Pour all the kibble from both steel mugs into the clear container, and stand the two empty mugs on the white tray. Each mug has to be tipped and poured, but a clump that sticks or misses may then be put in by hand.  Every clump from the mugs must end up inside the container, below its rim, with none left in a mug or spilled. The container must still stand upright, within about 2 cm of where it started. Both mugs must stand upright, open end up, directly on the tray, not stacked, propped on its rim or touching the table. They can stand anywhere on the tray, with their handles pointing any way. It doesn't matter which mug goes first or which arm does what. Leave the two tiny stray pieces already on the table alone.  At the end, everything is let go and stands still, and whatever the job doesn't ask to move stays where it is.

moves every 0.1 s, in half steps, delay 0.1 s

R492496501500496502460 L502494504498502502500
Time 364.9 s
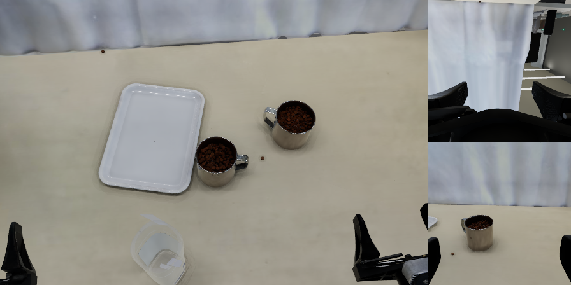C561 R569650301488517598599497513100 L421639293486499599401504486100

R486494503500492504460 L503488510498502504500
R468488504499484508470 L508474527495506510500
R451480507497476512489 L515458541493510516500
R433472507497468514500 L528444562492516522500
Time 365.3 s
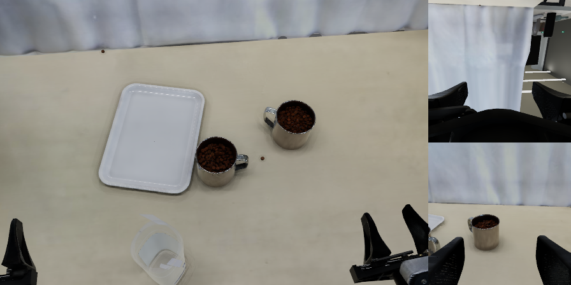C561 R565650301480518596598500520058 L421638296487503599401501487100

R421464506497464516500 L535440577492522526500
R412462504497462518500 L546448591492526526500
R408464502497460518500 L553458600492530526500
R400468497495460518500 L563476609490534523500
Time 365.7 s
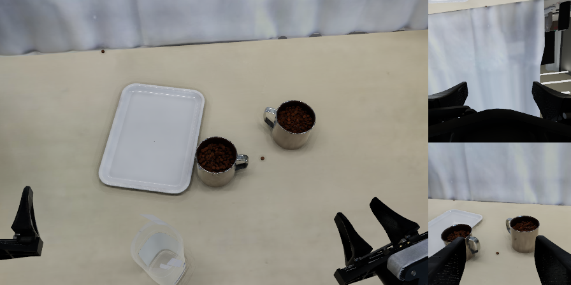C561 R552647302457519588590509542057 L428631309498510599401487500100

R396470495493462518500 L572490611490538521500
R388476490489464515500 L583512608489542517500
R385482488487468513500 L591528603489544515500
R393488484487474509500 L596546593487546511500
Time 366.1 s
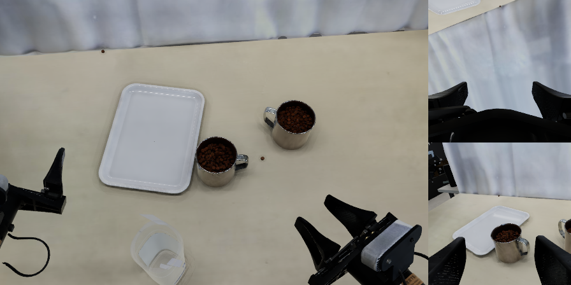C561 R534645301435522573576520562057 L439633326516519597405475521100

R424496491492488503500 L568532559492532505500
R426504491492492497500 L570540553492532503500
R417520484491494491500 L579552550490536503500
R400530471489492487500 L592572555486542503500
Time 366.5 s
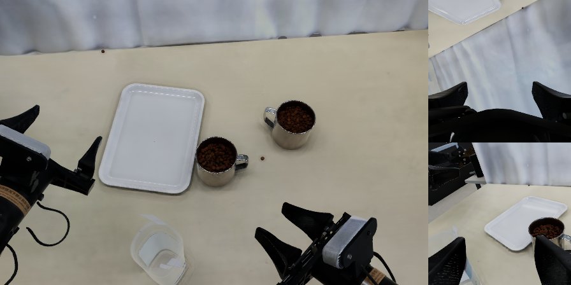C561 R522646299429526566570526566057 L448641335531526591411473537100

R401546459491494481500 L597586541484546501500
R405558451492500475500 L598592529482546499500
R420566444498504472500 L597594515480546495500
R430572441502508468500 L594596505480544495500
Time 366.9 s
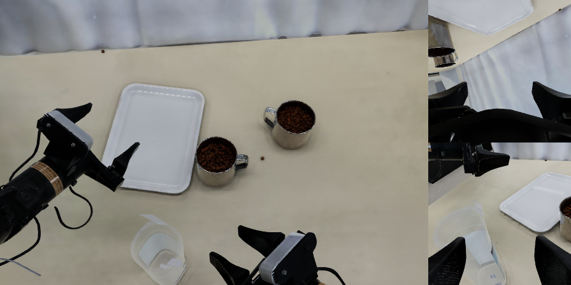C561 R505655291430539560570522568057 L462655342550536579423476560100

R448572444506512470500 L589594492480542493500
R459568449508514472500 L583590484481540491500
R473560460510512477500 L574582477481536491500
R478552470511512481500 L568574473483534491500
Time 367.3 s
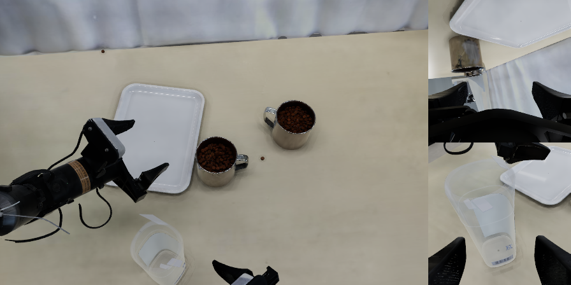C561 R496668281442550565577507563057 L475673340568544559440488579100

R481544485511510487500 L558562472485528491500
R480536495509508491500 L552554474485524489500
R482524503506504494500 L544544477489518491500
R484516505 L539536483491516491500
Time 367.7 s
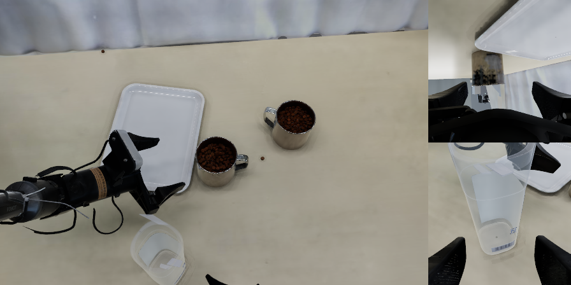C561 R493674279448551569580499561057 L481682336576546547450495586100

R490508505 L531524490494510494500
R492502503 L526516494496508494500
R492498503 L518508497498506496500
R494498504 L514502499
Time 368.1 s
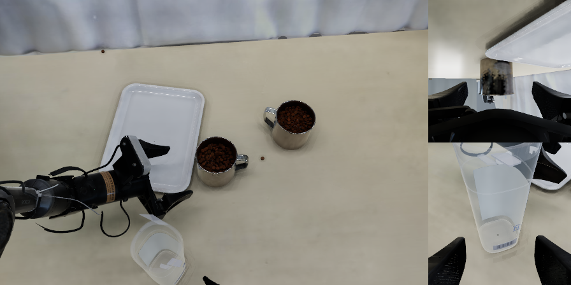C561 R493676278449551569580498561057 L485687335579546541454500589100

R494498504 L510500499
R494498504 L510500497
R494498504 L508500497
R494498504 L508500497
R494498504 L508500497
R494498504 L508500497
R496498504 L508500497
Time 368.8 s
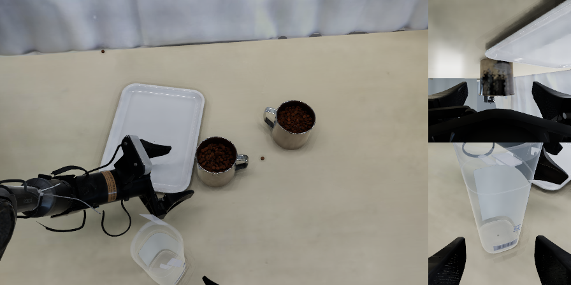C561 R492676278449551569580498561057 L485686335579546541454500589100

R496498502 L508500497
L506500498
hold
hold
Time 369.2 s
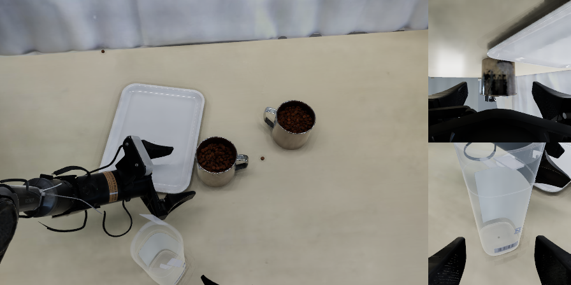C561 R492676279449550570580498560057 L486687335580545540455500589100

hold
R498500506 L510502505502500498500
R493500510 L520504507502500496500
R487502517 L537512517505500490500
R478504523 L550518528505498486500
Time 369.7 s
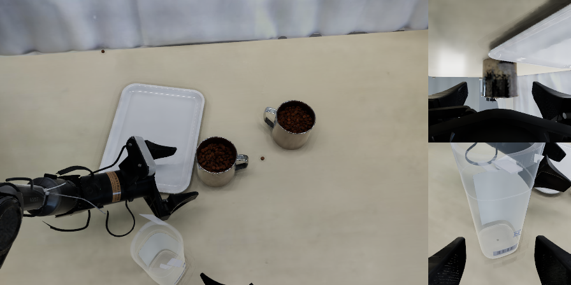C561 R491676280449549571580497560057 L489688335581543539456501590100

R476506524 L558520534505498486500
R476508522 L560520534505498488500
R479510519 L556516532505496492500
R481510517 L550512530504496494500
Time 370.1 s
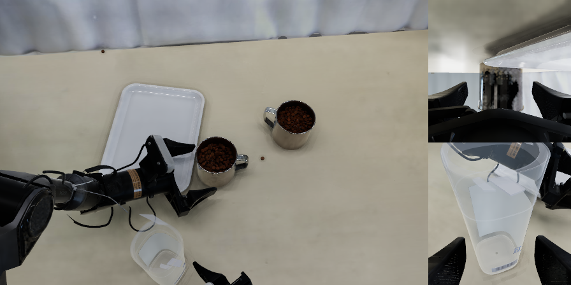C561 R488676285449549571580497559057 L498692339584538540457502590100

R485508511 L540506525502496496500
R487508509 L531502522
R490508505 L519502517
R494508502 L511502515
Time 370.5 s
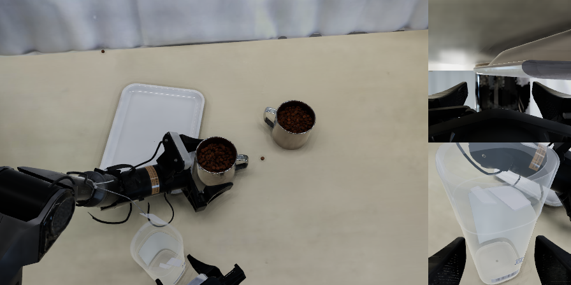C561 R485677288449549571580497560057 L505692342585534540457500591100

R496506500 L503506510498494502460
R498506498 L497506508498494502460
R498506496 L495506508498494502460
R498506496 L496506506498496502460
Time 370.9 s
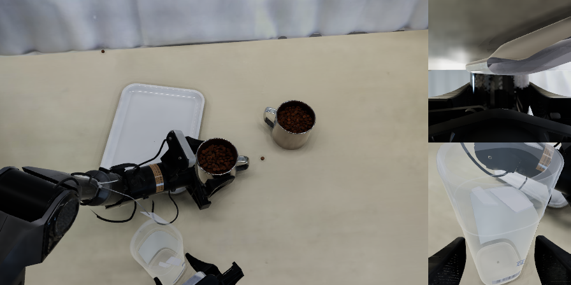C561 R485677288449549571580497560057 L506692343585534541457500590079

R498504496 L496506506498496502460
R500504496 L496508506498496502460
R500504496 L494492506500498502490
R500504496 L494478506
R500504496 L486454503510502507490
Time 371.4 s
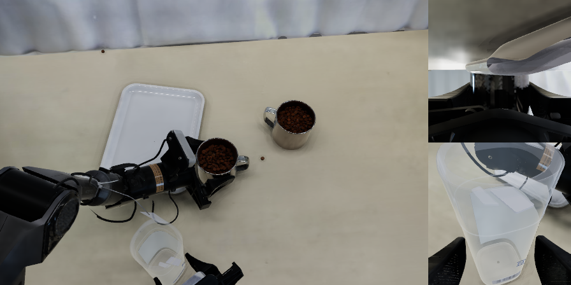C561 R485677288449549571580497560057 L506692343585534540457500590079

R500504496 L478428500519506509490
R500504498 L468406496533512510490
L458396495541516511490
L466422498533510508490
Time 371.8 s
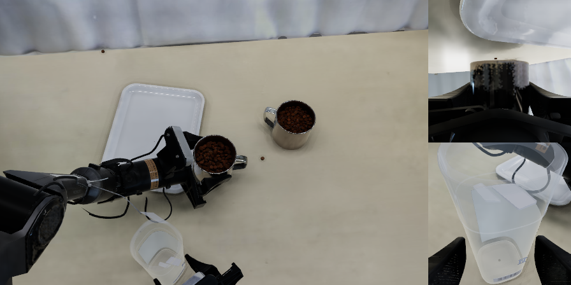C561 R485677288449550570580497560057 L504684341585535539462490592079

L464428493533510510490
L461426487537512511490
L453416479545516513490
L448412476549516513490
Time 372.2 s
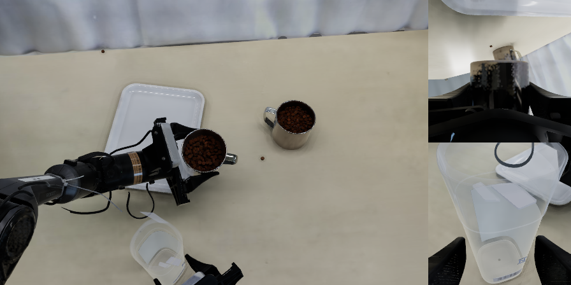C561 R485678288449550570580497560057 L499676338586534538471471591079

L446412470549516513490
L447414462549518511490
L447418454547518511490
L448424448547516511490
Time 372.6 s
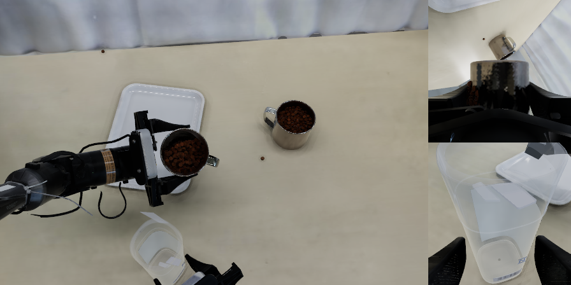C561 R485678288449550570580497560057 L489665332587533537486444582079

L465442461533510508490
L469450460532510506490
L469454460530508506490
L469454456530508506490
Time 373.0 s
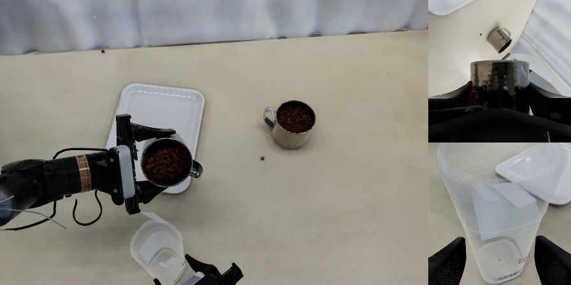C561 R485678288449550570580497560057 L483660326587532537494432573079

L475460460526506504490
L480468465520504501490
L486474469516502499490
L488476475512502499490
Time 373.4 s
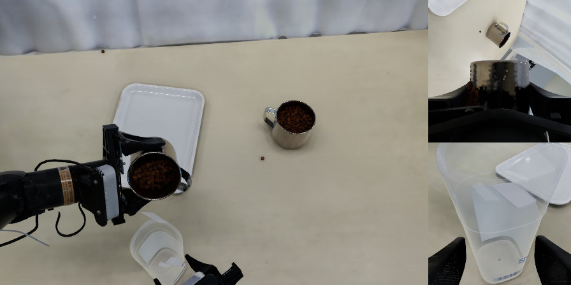C561 R485678288449550570580497560057 L480657319588531536500424565079

L489476479512500499490
L491478485510500499490
L493482485508500497490
L495484484506500496490
